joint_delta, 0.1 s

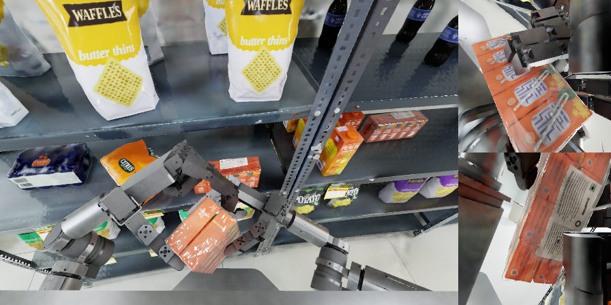R joints 109 -92 24 60 5 37 -104, 201 16 231, -79 56 -27, -62 -69 39, 47, tips -102 -36 152, -140 -108 144, -112 -122 146, -51 -80 44, -35 -101 42. L joints -75 -97 -84 104 -108 -66 -115, 200 44 318, -50 -62 -61, 80 -60 -4, 70, tips -102 5 160, -141 123 141, -107 131 146, -47 83 41, -29 104 41. Torso joints 13. Base. Head 0 50. Camera 37 -3 706, 65 -1 -76, 0 -100 1

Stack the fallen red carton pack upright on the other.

R545518493581448386512473m500500500r500500500l500500500 L510495477456398424603475t500500500i499500499m499501500r500500500l500500499 B500500500 E499500
